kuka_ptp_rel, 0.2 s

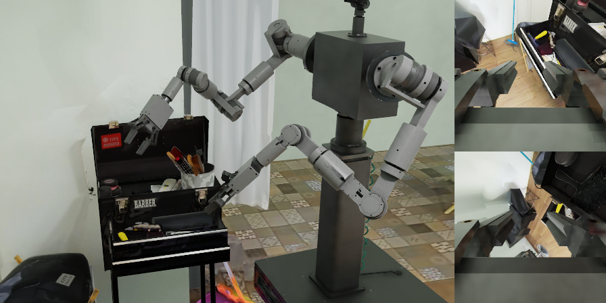R joints 146 -86 65 75 21 -69 -63, 737 -138 231, 65 42 -63, -63 -16 -76, 53. L joints 59 82 -60 -105 -11 80 -26, 563 199 127, 60 -36 -72, -51 -86 0, 44. Camera 1023 1616 850, -32 -88 -34, -94 34 0

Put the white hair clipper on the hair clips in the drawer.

R: GRIP(53.7)
L: PTP_REL {A1 0.07, A2 -0.07, A3 -0.03, A4 0.06, A5 -0.04, A6 -0.05, A7 0.06}
L: GRIP(44.4)
